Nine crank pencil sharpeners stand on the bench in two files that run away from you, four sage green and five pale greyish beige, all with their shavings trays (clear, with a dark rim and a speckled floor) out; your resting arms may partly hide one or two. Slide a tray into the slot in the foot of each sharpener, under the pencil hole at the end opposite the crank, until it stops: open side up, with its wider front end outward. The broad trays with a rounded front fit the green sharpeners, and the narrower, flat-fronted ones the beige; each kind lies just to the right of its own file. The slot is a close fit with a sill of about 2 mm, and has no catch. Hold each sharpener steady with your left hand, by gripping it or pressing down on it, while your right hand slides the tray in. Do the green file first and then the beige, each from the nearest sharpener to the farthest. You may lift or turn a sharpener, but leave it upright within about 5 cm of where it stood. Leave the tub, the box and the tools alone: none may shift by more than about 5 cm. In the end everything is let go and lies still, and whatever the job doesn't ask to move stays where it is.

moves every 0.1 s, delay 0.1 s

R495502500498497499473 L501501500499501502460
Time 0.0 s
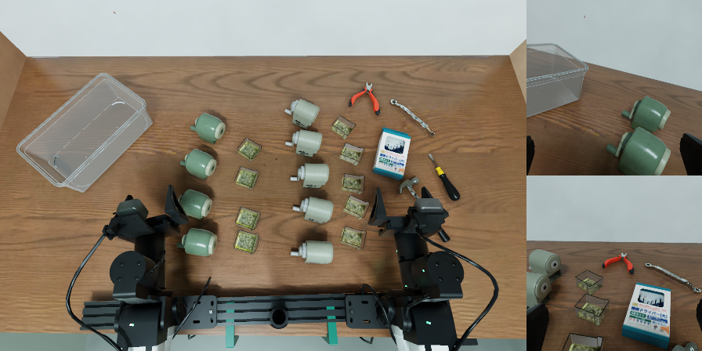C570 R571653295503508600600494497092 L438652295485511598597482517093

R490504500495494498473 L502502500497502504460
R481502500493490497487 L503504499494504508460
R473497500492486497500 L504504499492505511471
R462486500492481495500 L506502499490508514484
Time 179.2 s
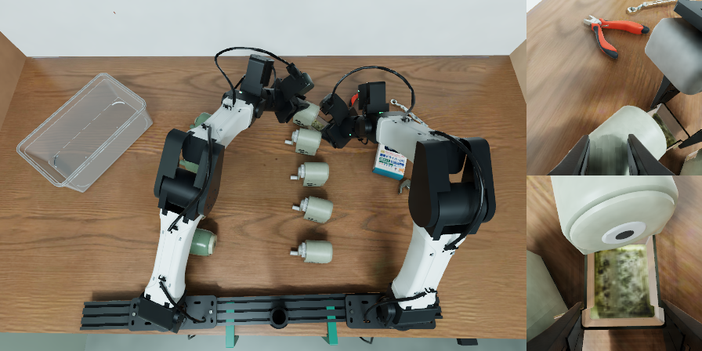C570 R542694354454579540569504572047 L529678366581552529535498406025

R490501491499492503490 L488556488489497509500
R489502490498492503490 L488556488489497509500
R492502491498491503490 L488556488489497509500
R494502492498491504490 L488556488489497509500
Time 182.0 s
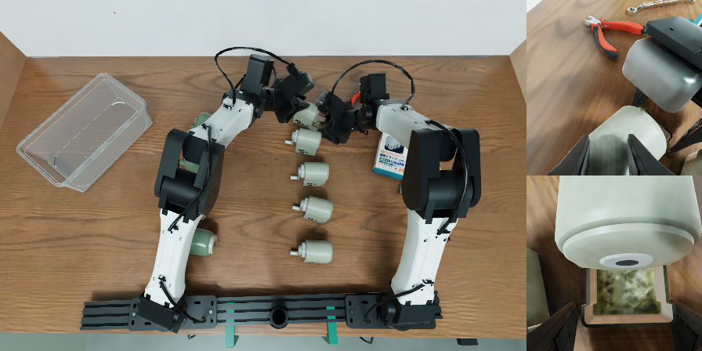C570 R541696357443576531550502586056 L529678366581552528534498406025

R508483492504499504500 L488556487489497509500
R508487490504499504500 L488556487489497509500
R510489489504499504500 L488556487489497509500
R510489488504499505500 L488556487489497509500
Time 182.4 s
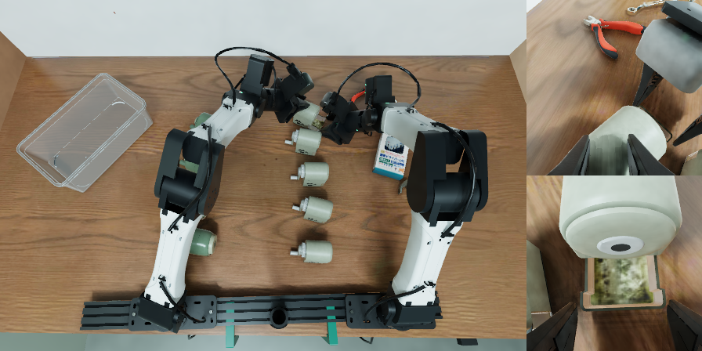C570 R543695357441573534551501586056 L529678366581552528534498406025

R510488489504499505500 L488556487489497509500
R507488491503499504476 L488556487489497509500
R504489493502499502476 L488556487489497509500
R500489496502499502489 L488556487489497509500
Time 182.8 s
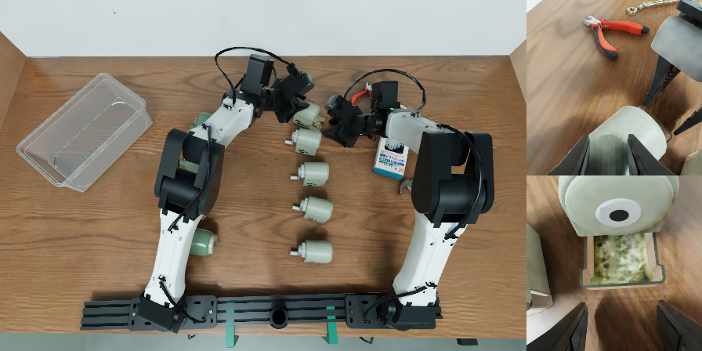C570 R545696356440571536552501586033 L529678366581552528534498406025

R498491497 L488556487489497509500
R496492499 L488556487489497509500
R495494499500499501500 L488556487489497509500
R494495500 L488556487489497509500
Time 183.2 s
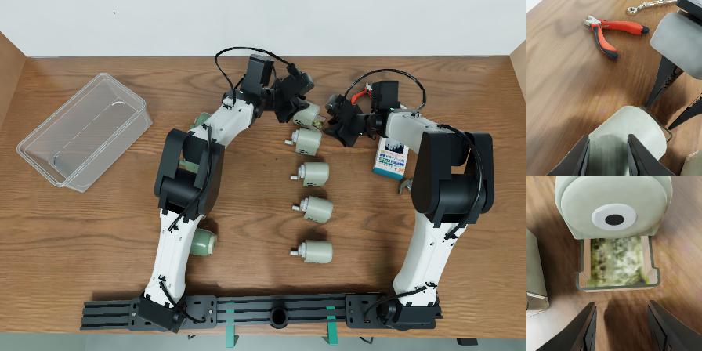C570 R545695356440571537552500586033 L529678366581552528534498406025

R492497501 L488556487489497509500
R491499502 L487556487489497509500
R492503501 L488556487489497509500
R494505501 L488556487489497509500
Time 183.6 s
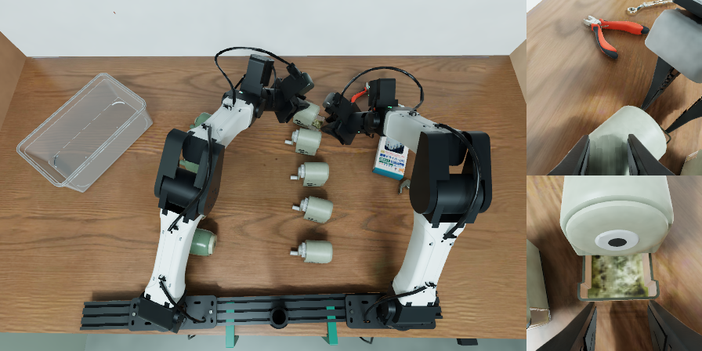C570 R543694357439570537551499586033 L529678366581552528534498406025

R494505501 L488556487489497509500
R493503502 L488556487489497509500
R492501503498500500500 L488556487489497509500
R492501504 L488556487489497509500
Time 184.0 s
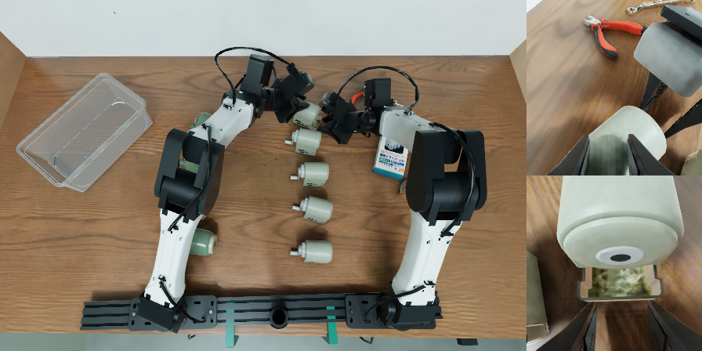C570 R541695358439570536551499586033 L529678366581552528534498406025

R492502503 L488556487489497509500
R493503500 L488556487489497509500
R493504499 L488556487489497509500
R493503499 L488556487489497509500
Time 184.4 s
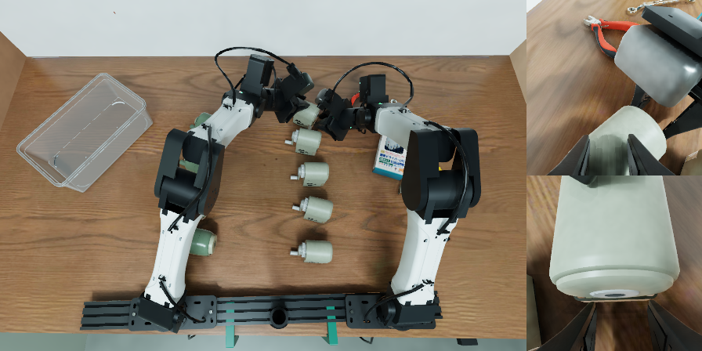C570 R538695361439570537551499586033 L529678366581552528534498406025

R493502499 L488556487489497509500
R491501499499499501500 L488556487489497509500
R488499499 L488556487489497509500
R486498499500497502500 L488556487489497509500
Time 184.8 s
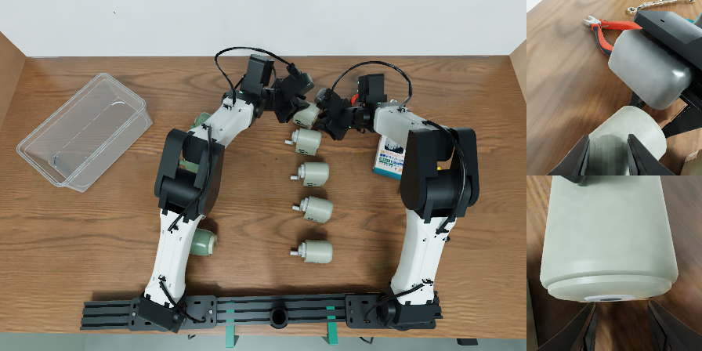C570 R538695361440571537552499586033 L529678366581552528534498406025

R484498500500497502500 L488556487489497509500
R482497500500497503500 L488556487489497509500
R482496499500496503500 L488556486488497509500
R483497499500496503500 L488556486488497509500
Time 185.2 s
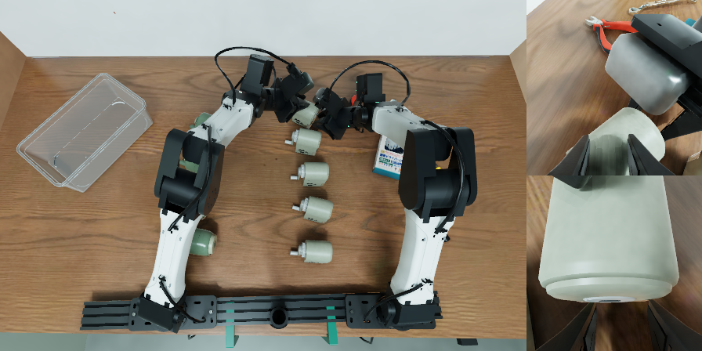C570 R537695362440571537552499585033 L529678367580552529535499406025

R485497499500496503500 L488556486488497509500
R489498496499497502500 L489555486488497508500
R492499495499497502500 L489555485488498508500
R494499494499498502500 L489556485488498508500
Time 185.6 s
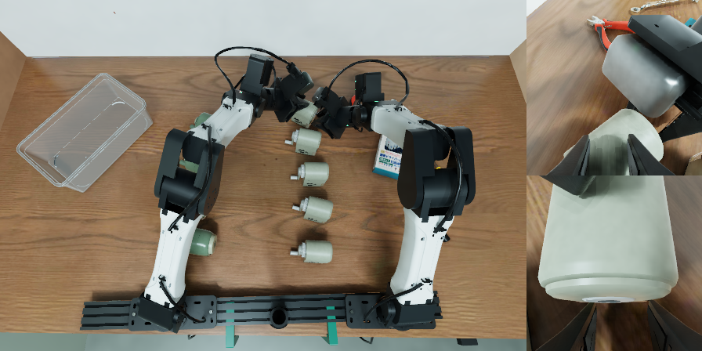C570 R537695362440571537552499586033 L529678367580552530535499406025

R497500493 L489556485488498508500
R499501492 L489556485488498508500
R501501491 L489556485488498508500
R501501491 L489556485488498508500
R500501491 L489556485488498508500
R500501491 L489556484488498508500
R501501491 L489556484488498508500
R500501491 L489556484488498508500
R500501491 L489556484488498508500
R500500492 L489556485488498508500
R500498495 L489556484488498508500
R500497498 L489556484488498508500
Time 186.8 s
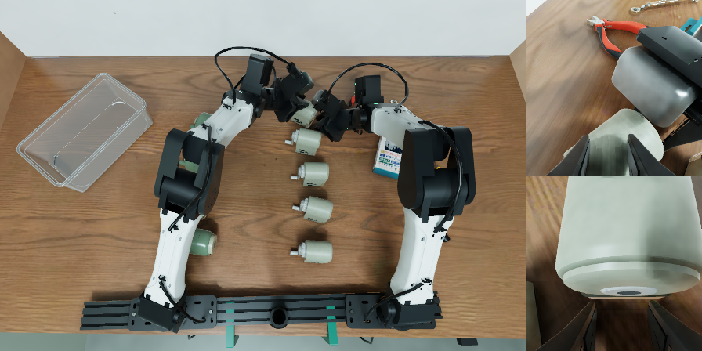C570 R536697360438571535550501587033 L529678367580552530535499406025

R501496500 L489556484488498508500
R502496501 L489556485488498508500
R502495502 L489556484488498508500
R502495502 L489556484488498508500
R502495502 L489556484488498508500
R502496502 L489556484488498508500
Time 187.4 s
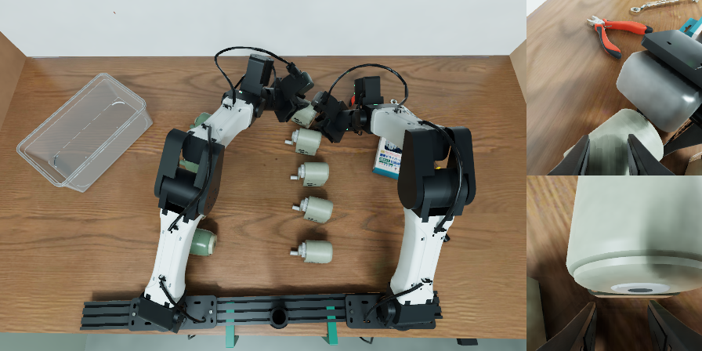C570 R536696360438570534549501587033 L529678367580552530535499406025

R502497501 L489556484488498508500
L489557484487498508500
L489556484488498508500
L489556485488498508500
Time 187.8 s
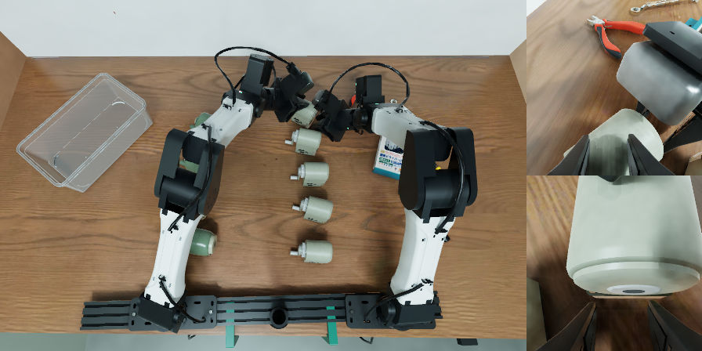C570 R536695360438570535550501587033 L529678367580552530535499406025

L489556484488498508500
R507492493 L489556484488498509500
R515484486501499500500 L489556484488498509500
R522474483501500500540 L497498495501501501500
R524469485501500500540 L505440506513503493500
R523455492501504500527 L504443504510503494500
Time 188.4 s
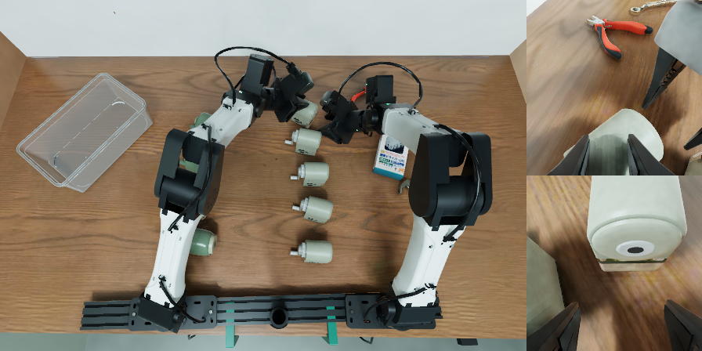C570 R542690356439571535551501586062 L529678367580552530535499406025

R522443499501508500508 L501446502508502496500
R520442490497513499500 L500444499506501497540
R519444482495518499500 L498444497505501498540
R523452468495521498500 L498435498505500498534
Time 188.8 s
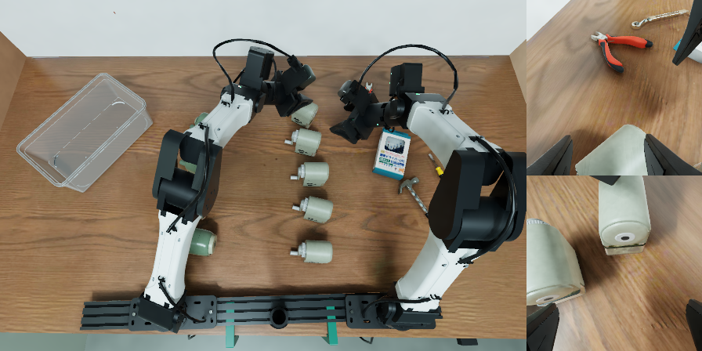C570 R550670350443572539559502581080 L529670368581550531535501406064

R527465452494522497500 L497428498506499498516
R530486441492521497500 L493418497506496498507
R530498437493521497500 L490413495506493499500
R528506439493519497500 L470430486504490500500
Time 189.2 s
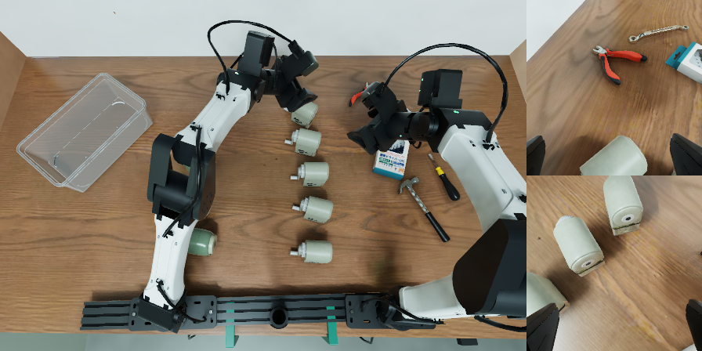C570 R558658331454575548574502568080 L528656367579552532538500407080

R526507442493518498500 L451449478503488501500
R522506452494516498500 L437474465500487502500
R519506458494514498500 L426491464499485503500
R513501477497509498500 L423500461498485504500
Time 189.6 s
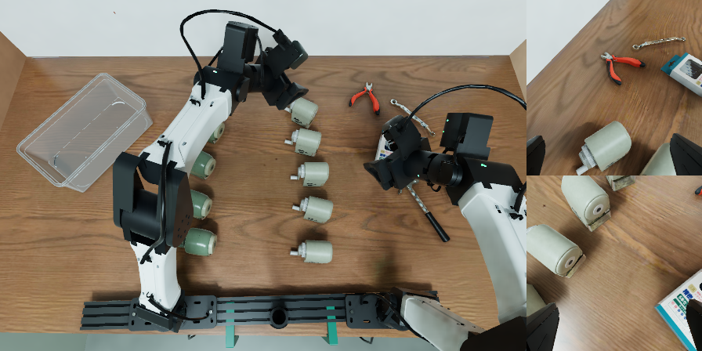C570 R564657314463577552582502557080 L516646359575552540546502411080

R509497493499506499500 L425499457498486504500
R505500501499504499500 L426498453498486504500
R504504502497503500500 L426498450499487505500
R503504502497503500500 L427499449499488505500
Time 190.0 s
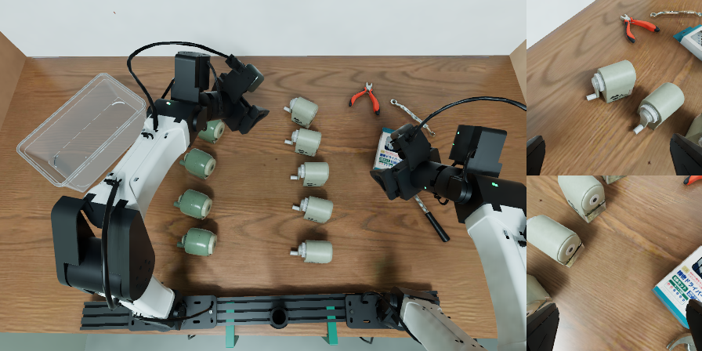C570 R566655310467577555585499553080 L489648344564558550562498422080

R503504502497502500500 L429501449499489505500
R503504502497502500500 L431501450500490505500
R502504502497502500500 L433502451501491505500
R502504503498502500500 L437501452502492505500
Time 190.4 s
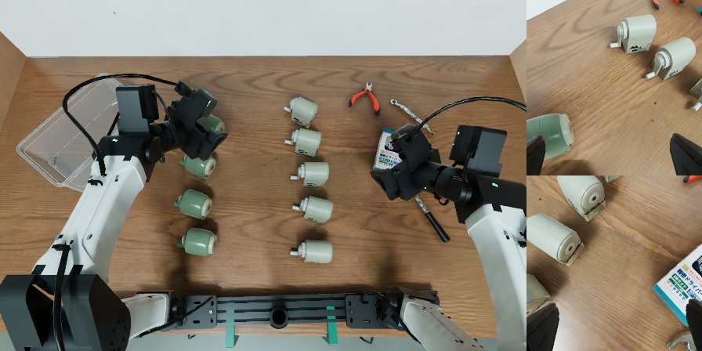C570 R566655309467577554585500553080 L468648331554563556573498432080

R502503503 L441501453502493505500
R501501502 L445501455502494505500
R500499502 L448500457502495505500
R500498502 L451494463504495506500
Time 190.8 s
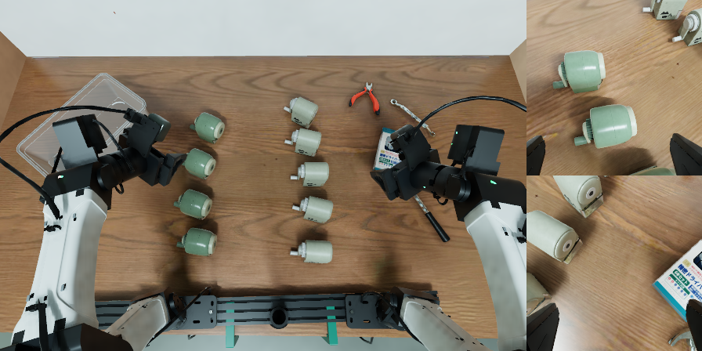C570 R567656309468578553586501551080 L445649317542567561582499443080

R500498502 L453487469506496507500
R500497502 L458490473505496506500
R500497502 L461494477504496504500
R500498501 L469493480503497503500
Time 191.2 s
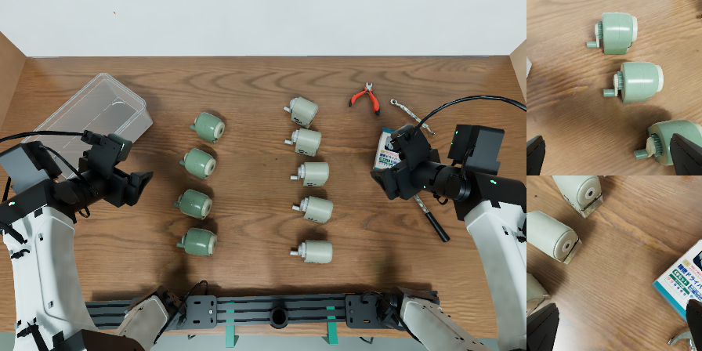C570 R567656310468578553586501551080 L426649306532570564589501455080

L475493483503498502500
L485501487500498500500
L493509489497498498500
L499508492497499498500
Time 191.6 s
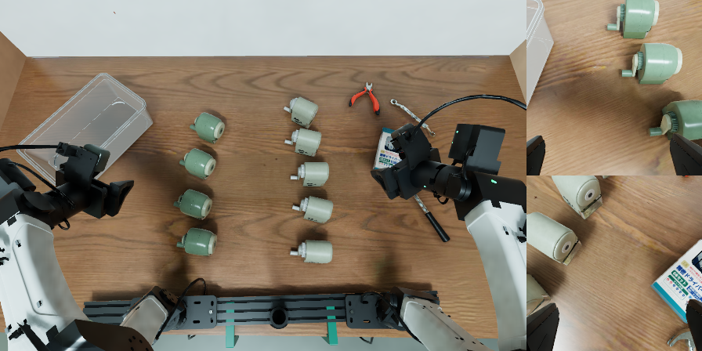C570 R567656310468578553586501551080 L419650302529571564591500459080

L501505493
L501502493
L501502494
L501502494
